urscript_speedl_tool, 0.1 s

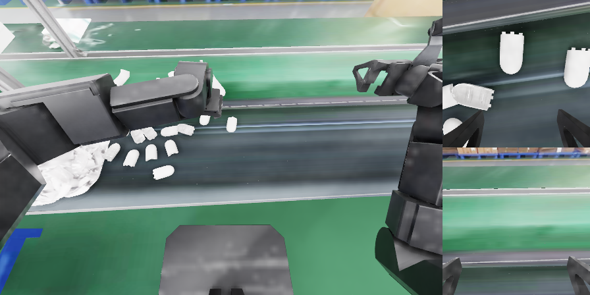R 388 261 374, -3 38 93, 100 -1 3, 99. L -54 396 345, 2 97 24, 100 0 -8, 69. Base. Camera 488, 0 87 50, 100 0 0

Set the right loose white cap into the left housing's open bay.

speedl(in_tool([0.000, 0.000, 0.000, 0.00, 0.00, 0.00]), a=5) # right
rq_move(2) # right
speedl(in_tool([0.000, 0.000, 0.000, 0.00, 0.00, 0.00]), a=5) # left
rq_move(78) # left
set_base([0.030, 0.038, -0.05])
